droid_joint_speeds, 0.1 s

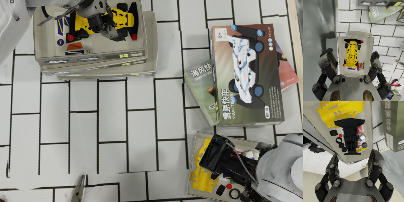R joints -47 -33 21 -127 -43 8 87, 248 -195 84, 6 -2 -100, 87 -50 6, 92. L joints 13 -69 -24 -56 35 -54 -54, 566 80 202, 13 -44 -89, -99 -10 -10, 106. Camera 213 25 940, 22 -1 -97, -4 -100 0

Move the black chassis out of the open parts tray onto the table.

[0.48, 0.04, -0.54, 0.01, 0.21, 0.22, -0.18, 0.23, -0.01, 0.02, 0.01, 0.01, 0.07, -0.06, 0.06, 0.12]
